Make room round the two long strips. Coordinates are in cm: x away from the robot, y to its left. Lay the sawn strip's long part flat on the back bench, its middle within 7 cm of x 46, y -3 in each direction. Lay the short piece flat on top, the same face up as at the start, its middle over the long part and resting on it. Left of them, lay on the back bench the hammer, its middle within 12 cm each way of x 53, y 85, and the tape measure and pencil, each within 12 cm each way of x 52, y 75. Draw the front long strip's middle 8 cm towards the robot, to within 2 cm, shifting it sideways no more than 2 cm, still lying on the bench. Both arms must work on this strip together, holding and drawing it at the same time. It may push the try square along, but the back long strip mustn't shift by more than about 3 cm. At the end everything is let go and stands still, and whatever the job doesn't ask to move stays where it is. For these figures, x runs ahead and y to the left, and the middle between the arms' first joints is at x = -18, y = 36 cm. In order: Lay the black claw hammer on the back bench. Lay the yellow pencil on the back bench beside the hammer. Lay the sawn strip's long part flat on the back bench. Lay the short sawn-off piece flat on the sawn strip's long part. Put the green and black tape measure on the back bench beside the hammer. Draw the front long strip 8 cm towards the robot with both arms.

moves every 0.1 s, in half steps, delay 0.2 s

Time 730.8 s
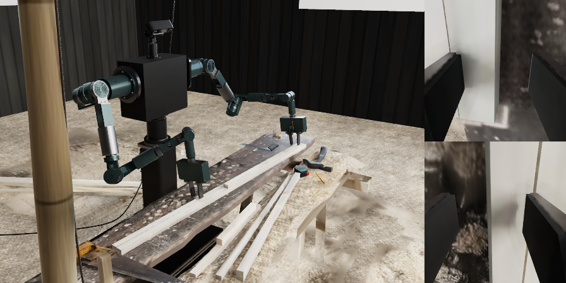C519 R484705659514598489576482438038e403668637 L623706829514598489423518561039e535648869

R500504500 L500504500
R500504500 L500504500
R500506500e502494486 L500504500
R501506498e501494483 L500506500
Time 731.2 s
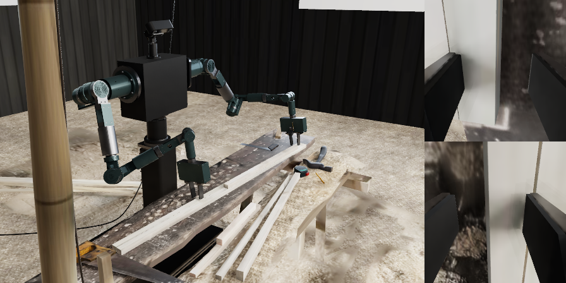C519 R484706659514598489576482438038e403668636 L623706829514598489423518561039e535648869

R501502496
hold
hold
hold
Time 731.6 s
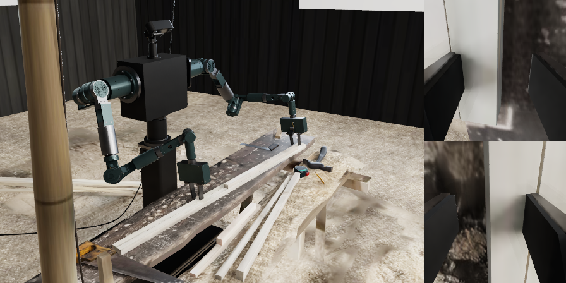C519 R485707659514598489576482438038e403667635 L623706829514598489423518561039e535648869

hold
R500504500
R500508500
R496504502 L496502502
R492502506 L493502505
R489504507 L491502508
R489502507e498496487 L491502508
R491502508e499494486 L491502508
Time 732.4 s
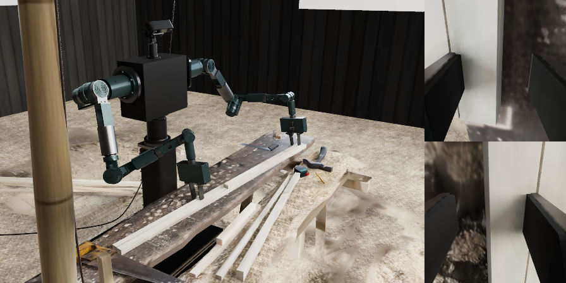C519 R485707659515598488576481438039e402667634 L623706829515598488423519561039e534648869

R489502507 L489502507
R489502507 L491502508
R491502508 L491502508
R491502508 L489502507
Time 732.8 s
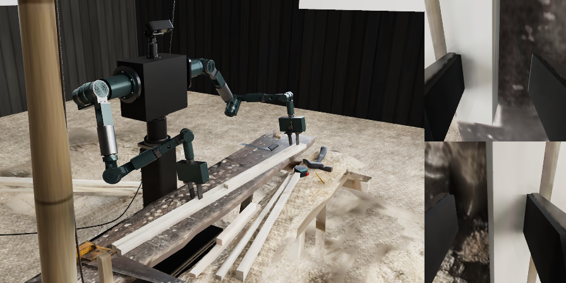C519 R483707661516598489576481438039e402667633 L622706831515598489423519561039e532649870

R489502507 L491502508
R489502507e499496489 L491502508
R489502507e500494484 L491502508
R489502507 L491502508
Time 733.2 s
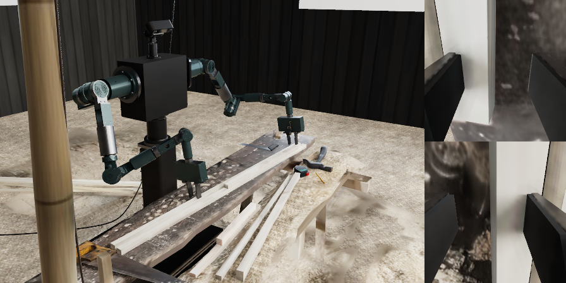C519 R482707662515598489576481438039e401667633 L620706833515598489423519561039e530649872

R489502507 L489502507
R493494505 L493494505
R497486503 L499484502
R507484495506500508500e524486487 L507484495506500508500
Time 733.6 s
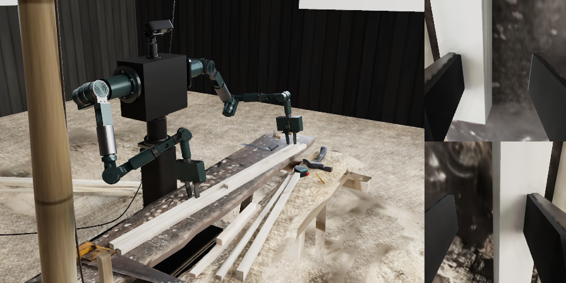C519 R480707663515598489576481438039e401666631 L618706834515598489423519561039e530649872

R515486489513500516500e539480485 L515486489511500515500
R513490488509500511500 L515488489508500509500
R508494494 L508492494505500504500
R505498497503500503500 L504496498
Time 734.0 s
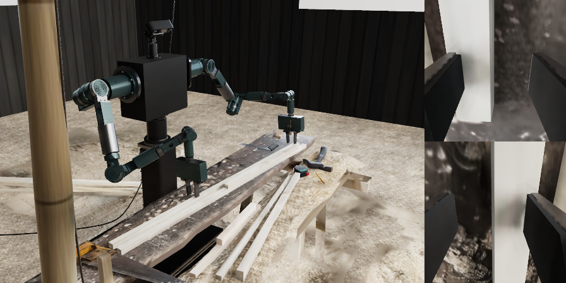C519 R480705662507600494577491437039e405664630 L619704833508600494423510563039e535646870

R504498498 L504498498502500504500
R503498497502500504500 L503498497
R503498497 L505496497503500503500
R504496498503500503500 L504498498
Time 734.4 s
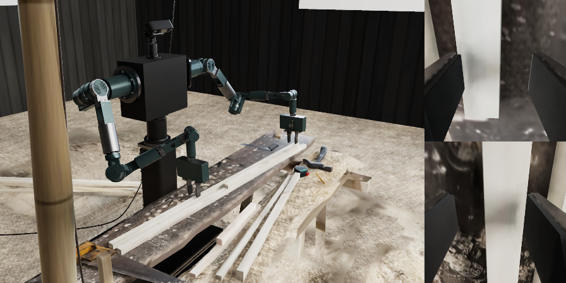C519 R481704662504600497578495437039e407663629 L619704832505600496422506563039e539645868

R504498498 L504496495503500503500
R504498498503500503500e511492491 L503498497503500505500
R503498497503500505500e511490491 L505498497
R504498495 L504496498502500501500
